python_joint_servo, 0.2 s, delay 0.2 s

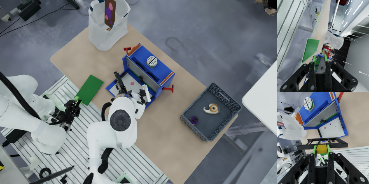R joints 44 -24 -1 -134 1 142 67, 406 -34 300, 41 36 -84, -30 -81 -50, 35. L joints -77 -10 -17 -164 56 94 96, 209 206 72, 88 40 -27, 12 37 92, 31. Camera 255 -259 1183, 21 20 -96, 68 -73 0
right.servo_j([0.776, -0.419, -0.023, -2.335, 0.010, 2.476, 1.174])
right.gripper.move(0.035)
left.servo_j([-1.339, -0.168, -0.300, -2.859, 0.981, 1.646, 1.674])
left.gripper.move(0.031)

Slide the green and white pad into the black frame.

right.gripper.move(0.000)
left.servo_j([-1.408, 0.123, -0.378, -2.812, 1.045, 1.503, 1.607])
